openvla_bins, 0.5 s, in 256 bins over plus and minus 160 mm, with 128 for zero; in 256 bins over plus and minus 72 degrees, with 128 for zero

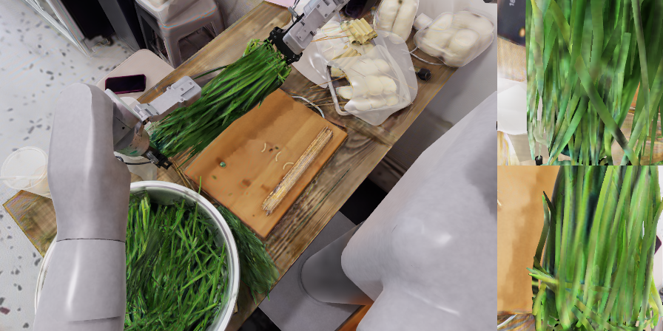R 54 -255 765, -59 43 68, -73 -65 -22, 26. L -202 -28 698, 0 11 99, 72 68 -8, 0. Camera 751, 0 -38 -92

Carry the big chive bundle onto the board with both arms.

169 138 170 128 128 128 94 169 136 169 128 131 130 0
